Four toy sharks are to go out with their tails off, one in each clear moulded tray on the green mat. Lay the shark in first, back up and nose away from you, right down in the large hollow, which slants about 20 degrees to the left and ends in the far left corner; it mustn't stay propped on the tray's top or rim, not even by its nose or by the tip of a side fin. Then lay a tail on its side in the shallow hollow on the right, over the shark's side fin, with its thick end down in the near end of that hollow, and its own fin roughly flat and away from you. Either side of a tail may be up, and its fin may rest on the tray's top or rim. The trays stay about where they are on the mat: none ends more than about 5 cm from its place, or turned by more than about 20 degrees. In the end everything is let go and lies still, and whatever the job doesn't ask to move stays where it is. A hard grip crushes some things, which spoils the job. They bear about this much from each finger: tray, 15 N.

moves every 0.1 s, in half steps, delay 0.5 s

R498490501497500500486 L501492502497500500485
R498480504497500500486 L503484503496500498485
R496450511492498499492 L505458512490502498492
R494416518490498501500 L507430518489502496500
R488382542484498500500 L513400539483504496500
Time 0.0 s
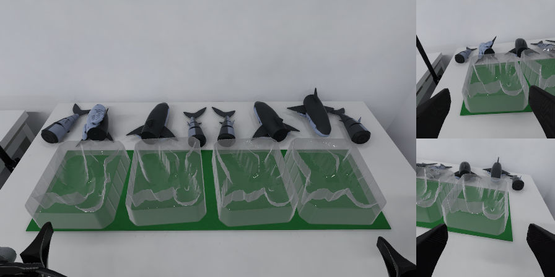C544 R576597293495531595599490509088 L428591295495522597600509503089

R484366561479496500500 L518386558478506495500
R476366592476496500500 L527382590472506492500
R470374613474496501500 L534384613469508492500
R465396635474496501500 L540404636467506492500
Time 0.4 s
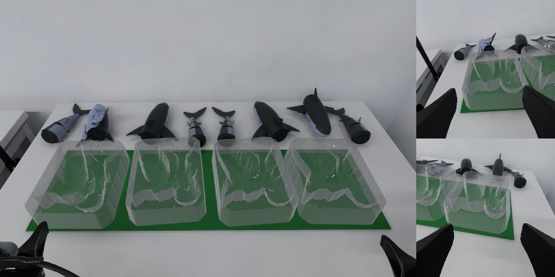C544 R576594294494536593599490510075 L428590296495527596599510502074

R463414645475496498500 L545424648468506493500
R461442654475494498500 L549452656469506495500
R455462657476494500500 L550472657470506496500
R451486655479494500500 L555494653473506497500
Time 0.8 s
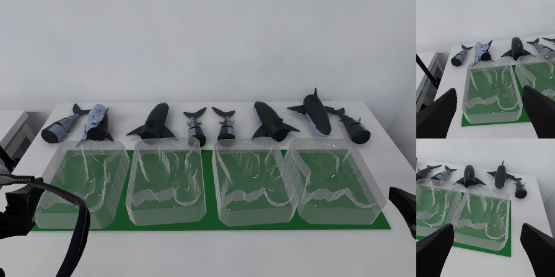C544 R573574304491548587599492514074 L431573306498541591600508498074

R450498651480494498500 L560508646475506495500
R452518644482496500500 L563526638476506497500
R451528637482496500500 L564536630476506497500
R451540624484496500500 L563548614479506497500
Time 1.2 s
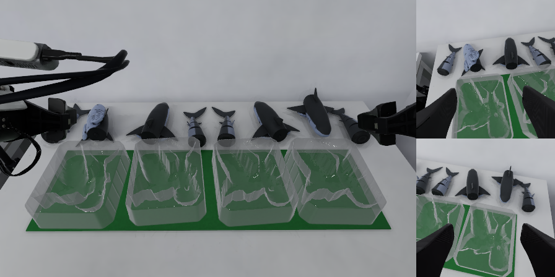C544 R566565330490563577598495517074 L438565332502560580600506493074

R450546614484496500500 L564554603480506496500
R453552596487498500500 L562552584483504496500
R457550585490498501500 L557544570486504496500
R465532561493498501500 L547522546492504497500
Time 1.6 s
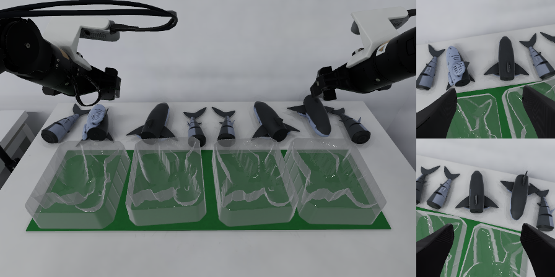C544 R558572358489575565598496521074 L447575359504574567599504489074

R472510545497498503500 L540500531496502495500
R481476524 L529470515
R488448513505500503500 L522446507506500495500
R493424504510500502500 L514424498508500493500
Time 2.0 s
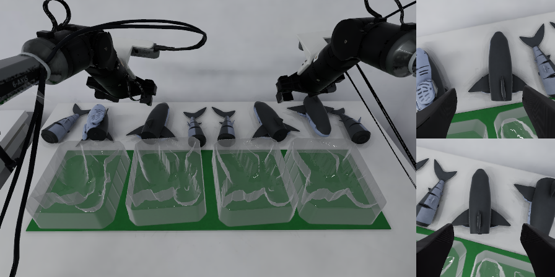C544 R549593379489584552597498524074 L456596379505585553599503486074

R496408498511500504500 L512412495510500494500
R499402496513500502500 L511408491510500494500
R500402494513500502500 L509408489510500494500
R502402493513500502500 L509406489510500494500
